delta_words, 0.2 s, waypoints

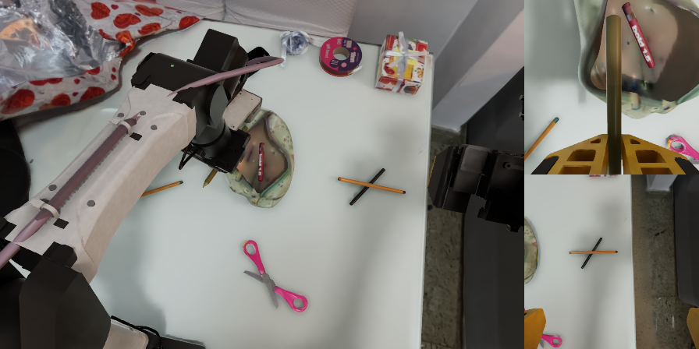R 252 378 136, 11 86 50, 98 0 -20, 94. L -65 573 251, 9 99 11, 87 -2 -49, 7. Camera 701, 0 93 36, 100 0 0

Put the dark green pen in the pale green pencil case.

R right 0 L right 46 up 9 away 1 tipaway 1 ccw 23 tipleft 2 close 7
